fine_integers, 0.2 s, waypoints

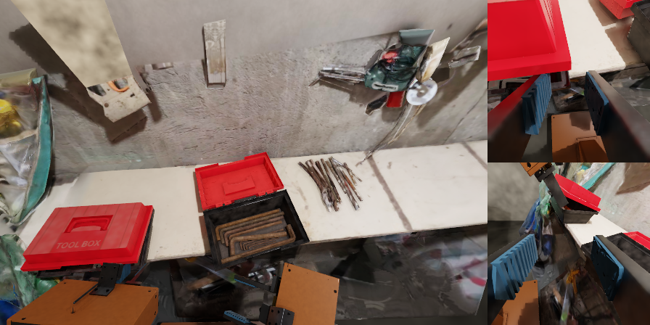R 297 -75 96, 35 90 -28, 93 -30 20, 50. L 345 125 85, 65 -6 -75, -9 -100 1, 30. Camera 253 -85 566, 59 -1 -81, -1 -100 0
29735,-7487,9585,-16251,-13883,-14162,4953,34511,12511,8478,29050,-1304,10865,3022

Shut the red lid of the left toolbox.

29720,-7490,9572,-16251,-13883,-14162,4976,33378,12480,8096,29087,-1407,10724,2976
